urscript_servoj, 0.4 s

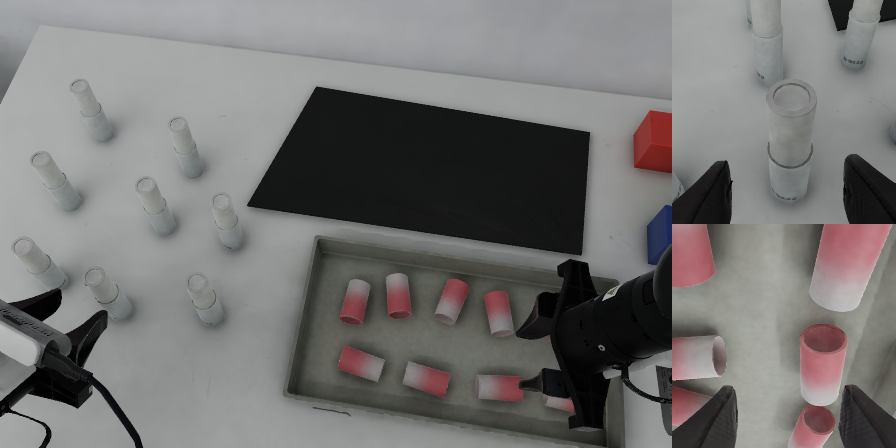R joints 12 100 -61 22 53 82, 305 -165 68, 2 32 -95, -99 -9 -5, 43. L joints 21 77 -5 52 -46 -25, 268 276 78, 84 -25 -49, -28 -96 1, 47. Camera 91 -12 681, 47 8 -88, 17 -99 0
servoj([0.2024, 1.7451, -1.0665, 0.3912, 0.9321, 1.4277]) # right
rq_move(132) # right
servoj([0.3641, 1.3379, -0.0835, 0.9053, -0.7993, -0.4366]) # left
rq_move(121) # left

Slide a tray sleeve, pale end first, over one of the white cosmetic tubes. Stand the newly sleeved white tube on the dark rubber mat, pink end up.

servoj([0.2000, 1.7324, -1.0677, 0.3971, 0.9854, 1.4204]) # right
rq_move(133) # right
rq_move(123) # left
